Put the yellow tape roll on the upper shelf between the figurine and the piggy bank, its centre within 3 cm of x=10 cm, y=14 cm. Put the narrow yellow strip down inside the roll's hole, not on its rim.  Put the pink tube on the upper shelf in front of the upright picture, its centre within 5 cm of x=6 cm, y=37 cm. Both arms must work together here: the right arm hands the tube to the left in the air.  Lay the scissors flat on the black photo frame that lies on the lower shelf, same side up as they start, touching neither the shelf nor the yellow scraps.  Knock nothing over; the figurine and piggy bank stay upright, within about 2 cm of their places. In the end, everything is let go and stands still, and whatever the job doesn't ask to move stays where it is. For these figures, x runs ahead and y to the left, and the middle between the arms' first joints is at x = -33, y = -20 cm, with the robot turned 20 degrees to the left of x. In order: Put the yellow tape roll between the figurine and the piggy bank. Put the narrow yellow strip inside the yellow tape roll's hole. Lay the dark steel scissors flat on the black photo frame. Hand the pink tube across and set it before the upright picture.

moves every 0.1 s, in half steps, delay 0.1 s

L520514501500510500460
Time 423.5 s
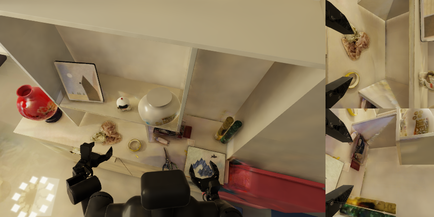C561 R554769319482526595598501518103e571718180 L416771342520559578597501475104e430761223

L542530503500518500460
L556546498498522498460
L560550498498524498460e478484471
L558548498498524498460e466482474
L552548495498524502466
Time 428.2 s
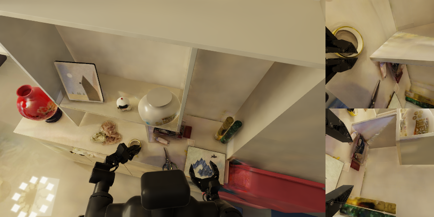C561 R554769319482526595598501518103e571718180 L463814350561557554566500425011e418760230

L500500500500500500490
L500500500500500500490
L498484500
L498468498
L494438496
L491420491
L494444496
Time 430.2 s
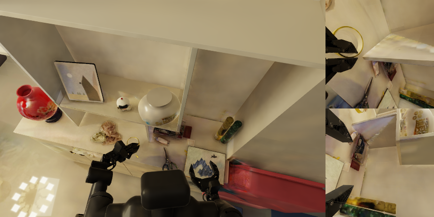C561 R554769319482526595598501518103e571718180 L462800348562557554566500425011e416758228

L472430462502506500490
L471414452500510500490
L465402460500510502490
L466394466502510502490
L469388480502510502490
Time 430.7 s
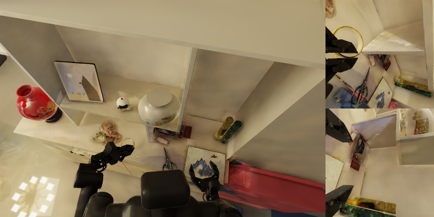C561 R554769319482526595598501518103e571718180 L456780338567557548559499419011e409754225

L471388490502508502490
L474380506504508502490
L475378512506508502490
L477374521506510502490
L480374523506510502490
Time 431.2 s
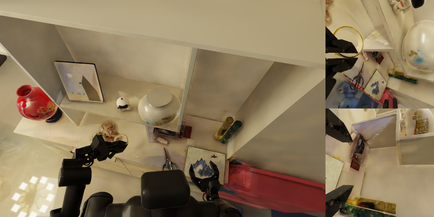C561 R554769319482526595598501518103e571718180 L450752335571557541552497414011e398749237

L503386546508512505490
L526402566506512502490
L542440567504510502490
L548470563506508502490
L551490553504508500490
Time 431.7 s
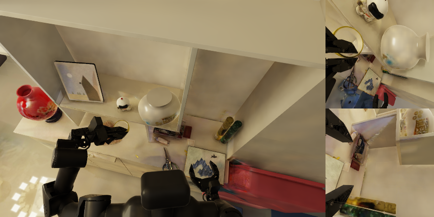C561 R554769319482526595598501518103e571718180 L455732346574558535543499410011e390740264

L532494536
L522498533
L520502537500500500490
L522502533
L516498527502502500490
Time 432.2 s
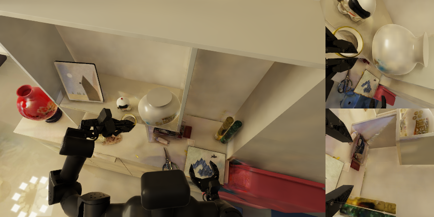C561 R554769319482526595598501518103e571718180 L463733355575558533540500408011e392738274

L509500523
L503504522
L503504520
L503502516
L501502514
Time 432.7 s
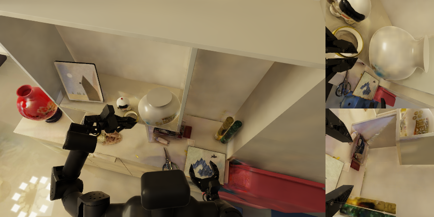C561 R554769319482526595598501518103e571718180 L464733360575558532539500408011e393737277

L501502514e496492504
L501502514e494490504
L497502514
L499502512
L499500508
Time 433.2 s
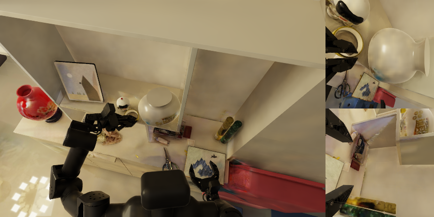C561 R554769319482526595598501518103e571718180 L465734362575557532539500408011e393736278

L500500504
L498500504
hold
hold
hold
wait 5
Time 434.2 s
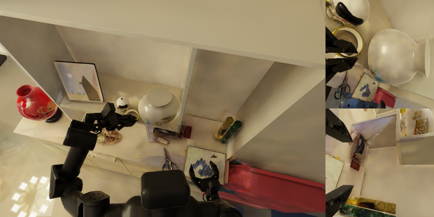C561 R554769319482526595598501518103e571718180 L465734363575557533539501408011e393736278

L500500504
L497500508
L497502510
L497504508
L498506504
hold
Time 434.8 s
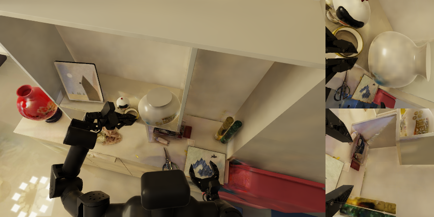C561 R554769319482526595598501518103e571718180 L464735365575557533540501408011e393736279

hold
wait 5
L500500500500500500514
L500500500500500500514
L500500500500500500512
L500500500500500500506
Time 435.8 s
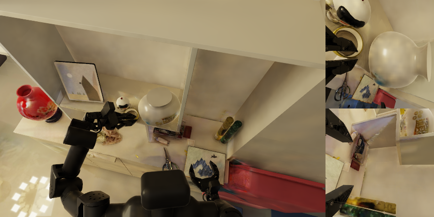C561 R554769319482526595598501518103e571718180 L464735365575557533540501408020e393736279

hold
hold
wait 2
L486478493
L473456488
L453446485502506504500
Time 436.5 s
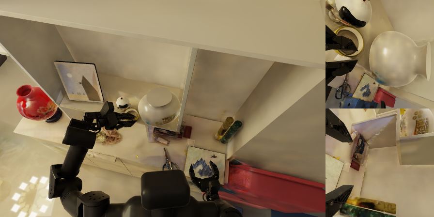C561 R554769319482526595598501518103e571718180 L461732363575558532539499408024e391733278

L443452478503512510500
L443464484503510512500
L453492481505518516500
L458518475505526520500
L476550474503526522500
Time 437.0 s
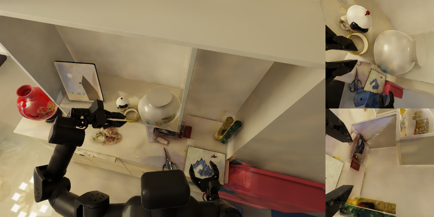C561 R554769319482526595598501518103e571718180 L451726358573564523525506403024e383725276

L497568480503522520500
L509564481499520516500
L509564481499520516500
L509566481503522516500
L509560481501520514500
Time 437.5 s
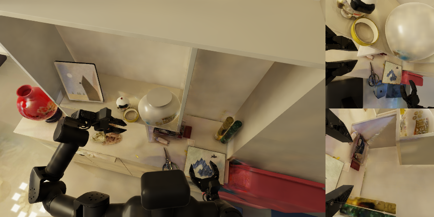C561 R554769319482526595598501518103e571718180 L450741353565575511504511401024e381722273

L507564480499520514500e496492500
L509566481501522516500e498492502
L507558484503518516500
L509556485503520516500
L511562483503524516500
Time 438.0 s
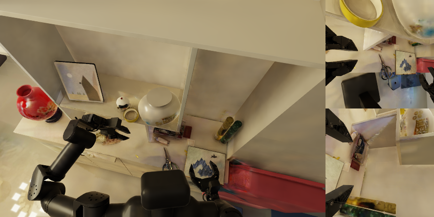C561 R554769319482526595598501518103e571718180 L452758348554584501484512402024e381722273

L513556483501520514500
L513556483501520514500
L513562483503522516500
L513556483501520514500e507502512
L515556483501520514500e507500514
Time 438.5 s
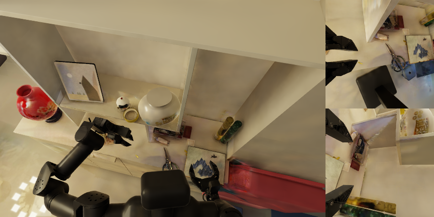C561 R554769319482526595598501518103e571718180 L454774344541591494464510407024e383725275

L509560487505522516500
L513554487503520512500
L513556485501520512500
L513562483503522516500
L515556483501520514500
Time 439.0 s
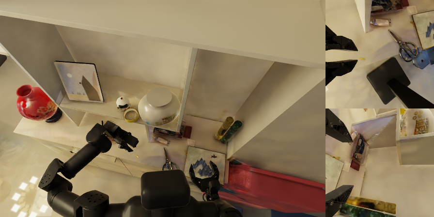C561 R554769319482526595598501518103e571718180 L456791339524597490445505417024e387728278

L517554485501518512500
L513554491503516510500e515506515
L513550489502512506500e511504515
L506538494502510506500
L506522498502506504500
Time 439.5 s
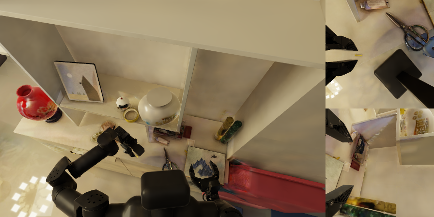C561 R554769319482526595598501518103e571718180 L458803336515598488435501424024e390731281

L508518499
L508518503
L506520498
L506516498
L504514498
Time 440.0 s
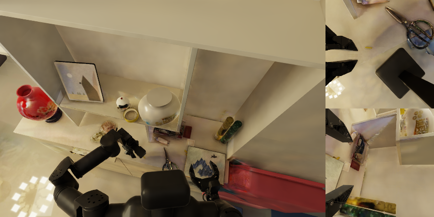C561 R554769319482526595598501518103e571718180 L459808336513599489434500425024e391732281

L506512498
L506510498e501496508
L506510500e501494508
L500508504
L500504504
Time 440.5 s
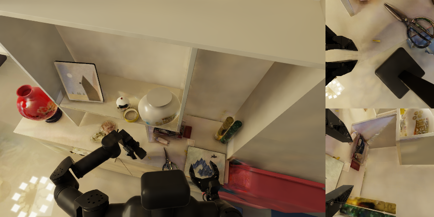C561 R554769319482526595598501518103e571718180 L460811335513598488433500425024e392732282

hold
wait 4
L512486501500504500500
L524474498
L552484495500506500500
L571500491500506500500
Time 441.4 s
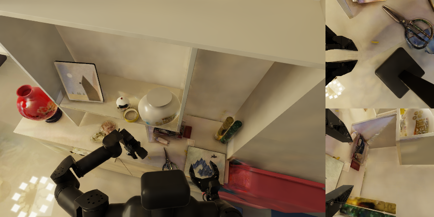C561 R554769319482526595598501518103e571718180 L462809335513599488432500426024e393733283

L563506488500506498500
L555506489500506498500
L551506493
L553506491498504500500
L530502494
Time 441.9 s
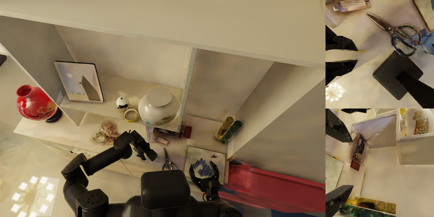C561 R554769319482526595598501518103e571718180 L476811333512599488430500429024e401737287

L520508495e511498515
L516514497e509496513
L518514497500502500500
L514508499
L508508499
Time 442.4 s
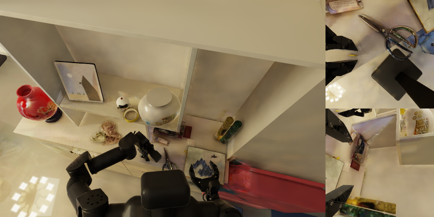C561 R554769319482526595598501518103e571718180 L481814332512598487429500430024e404738290

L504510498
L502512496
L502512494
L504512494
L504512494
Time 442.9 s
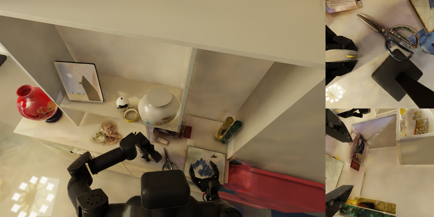C561 R554769319482526595598501518103e571718180 L482816332512599488429500430024e405739290

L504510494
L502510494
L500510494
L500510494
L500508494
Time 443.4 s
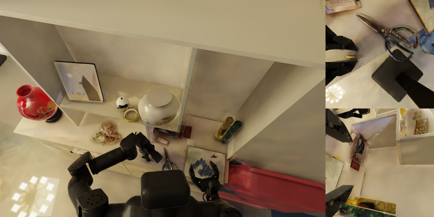C561 R554769319482526595598501518103e571718180 L482816332512599488428501430024e405739290

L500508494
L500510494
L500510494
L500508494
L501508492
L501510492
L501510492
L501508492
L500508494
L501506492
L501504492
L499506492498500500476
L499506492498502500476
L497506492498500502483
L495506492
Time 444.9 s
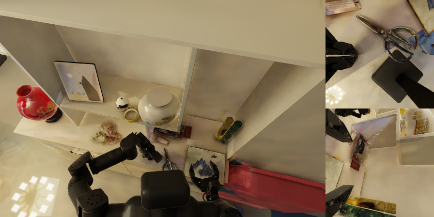C561 R554769319482526595598501518103e571718180 L483816333513598489428502430003e405739290

L497506492
L497506492
L495490492
L494476494
L496442502
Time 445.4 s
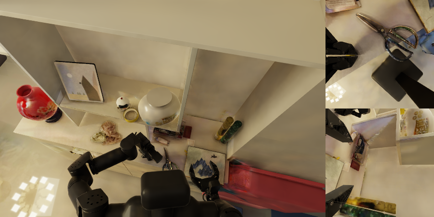C561 R554769319482526595598501518103e571718180 L482814331512598487428500430003e405738290

L493416510
L495442512
L499478508
hold
hold
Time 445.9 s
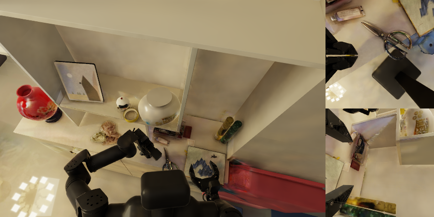C561 R554769319482526595598501518103e571718180 L481804333512599488429500430003e402735291

hold
L496482502498494494498
L490468507499486488498
L479454517501476482498
L477446517499472480498
L473440518499470478498
L473438520499468478498
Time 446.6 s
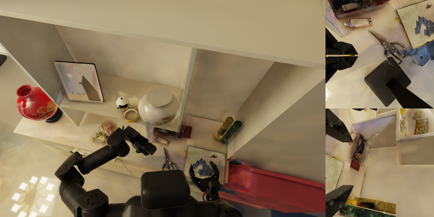C561 R554769319482526595598501518103e571718180 L478793336528596490442509419003e395733286

L469438520499468478498
L471438518501468478498
L471438518501468478498
L471438516499470478498
L471440518499470478498
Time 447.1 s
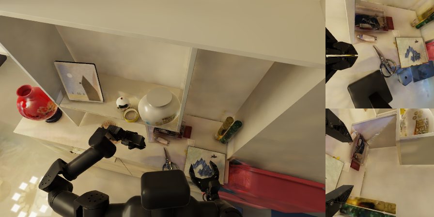C561 R554769319482526595598501518103e571718180 L473776341549587501470518406003e385728276

L471440520499468478498
L471440518499468478498
L469440518499468478498
L469442516499468478498
L469442516499470478498
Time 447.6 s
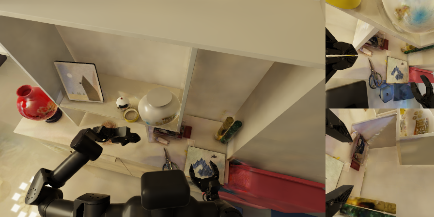C561 R554769319482526595598501518103e571718180 L467759346564575517502521402003e379723266

L471442516497470478498
L471442518497468478498
L473440518499468478498
L475440518499470478498
L477440519500470476498
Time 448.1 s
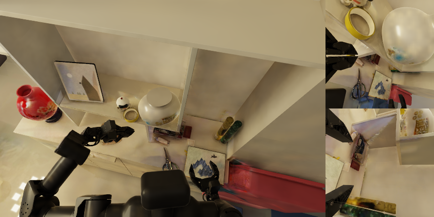C561 R554769319482526595598501518103e571718180 L460743351571561535533516407003e378724258

L477436521500468476498e530554496
L479438523502468476498
L482434527504470474498
L488442531502470474498
L492448538504470476498
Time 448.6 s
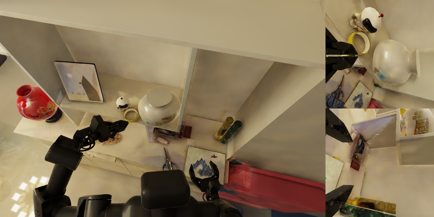C561 R554769319482526595598501518103e571718180 L454728358568546557562504422003e386737259

L505470542503476480498
L515490545503480482498
L516500527501490488498e516514507
L515510519500498494498e492496493
L505524522
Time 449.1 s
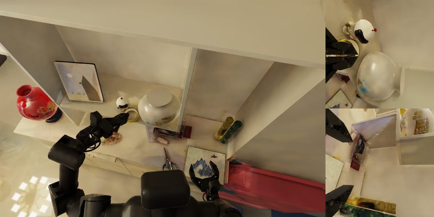C561 R554769319482526595598501518103e571718180 L456724366565536567572497431003e395745265

L509528519496498500498
L503516510
L503510510e491494491
L503512512e487492491
L501518508
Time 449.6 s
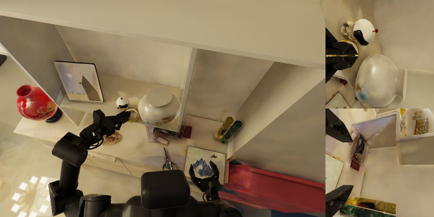C561 R554769319482526595598501518103e571718180 L457727370564536567573497432003e394745264

L502516506
L501512508
L503512508
L503512508
L502508506
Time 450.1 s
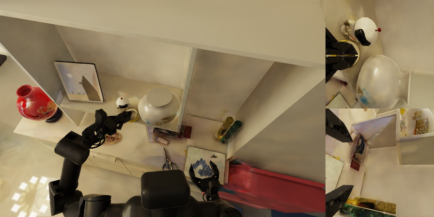C561 R554769319482526595598501518103e571718180 L458730371564537567573496432003e394744264

L500504504500500500514
L498502502500500500512
L498504500500500500509
hold
hold
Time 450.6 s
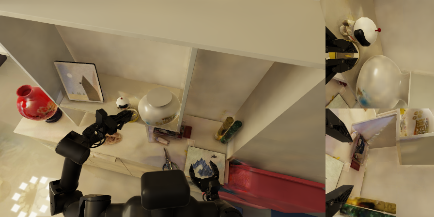C561 R554769319482526595598501518103e571718180 L458731372564537567573497432013e394744264

hold
hold
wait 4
R490508499498498500460 L489482483
R482514497496498500460 L478464467
R470522496496496500460e547502513 L471460454504506506540
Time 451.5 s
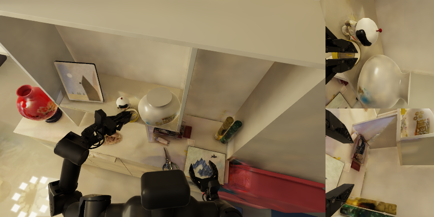C561 R553770319482527595598500519091e572718180 L457729370565537567573496432013e392743263

R466526496496494498465e563506518 L467468446503512512540
R452532493494490498480 L475502454503518522533
R452536491492492499489 L482528467504522528515e441434454
R450536493492494499500e537518522 L490546467502526530506e449434459
R450538493492494497500e542522527 L490554467500526532500
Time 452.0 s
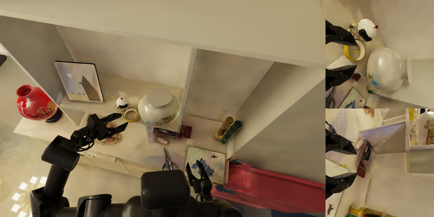C561 R544778318479532592597500523048e579720183 L452726359568544559561510422053e382733255

R442538492494488498500 L490550469500526530500
R446538493494490500500 L490548469500526530500
R448538493492492499500 L490548469500526530500
R448536493492494497500 L492546469500526528500
R448536495492494497500e507530522 L490546469500526528500
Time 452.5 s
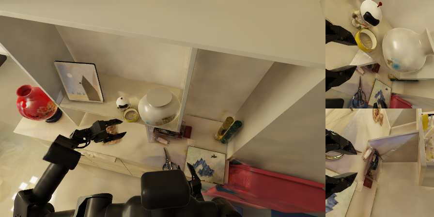C561 R531788315473539588595499530048e583726188 L449736352566561544536526410054e375720250

R448536495492492499500e508532525 L490544469500526528500
R446536495494490500500 L490544469502526528500
R448538495494492498500 L490542471502526528500
R456540499494494498500 L492540471500526528500
R466536504 L492536475500524524500
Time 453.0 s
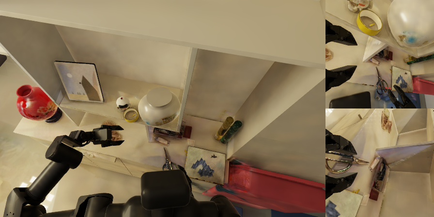C561 R519798314468545583593499536048e582734193 L447746345558576531505535406054e372711249

R476528504498498500500e506526524 L493526482501516518500e496486504
R484524507e512522525 L493524484501514516500
R489520509 L497522482501514514500
R493520508 L497520484501512512500
R493516508 L499518486499512510500
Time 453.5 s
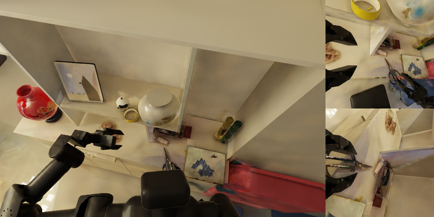C561 R514805315467547582593499537048e582739197 L445752340549584525486536408055e370706250

R496508506 L501510490500508506500
R496506506e511508513 L498508494500504506500
R498508504e513508515 L500508494502504506500
R496508504 L499510492502506506500
R498508504 L501510492500508506500
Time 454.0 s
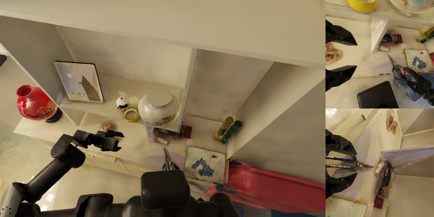C561 R514807316467547582593500537048e582742200 L444754338544587523478535409055e370704251

R498510506 L501508492500506506500e498486506
R498508506 L498506496500504506500
R498502504 L500504498
Re508502507
Re508502507 Le500508496
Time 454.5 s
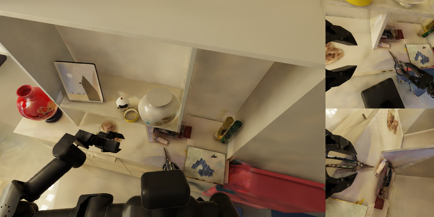C561 R513809317468547582593499537048e582743201 L444756337542589520472534410055e370701252

Le500510496
hold
hold
hold
hold
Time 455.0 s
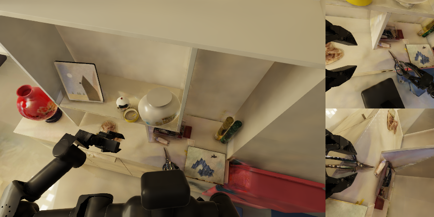C561 R513809317467547582593500537048e583743202 L444756337542589520472534410055e370702252

R498510506498498500500
R497516510
R497518512
R497510508
R497508508
R495510508
